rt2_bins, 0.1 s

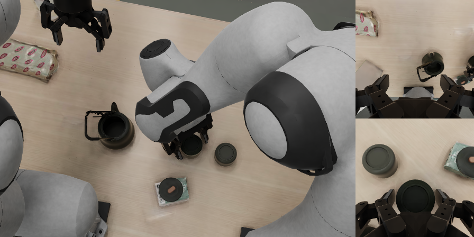R 237 -13 22, -33 -31 -89, -69 72 0, 70. L 365 267 244, -34 0 -94, -2 -100 0, 85. Camera -57 -27 1050, 33 6 -94, 17 -99 0

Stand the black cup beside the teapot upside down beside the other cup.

0 128 128 130 128 128 128 22 128 128 128 128 128 128 1
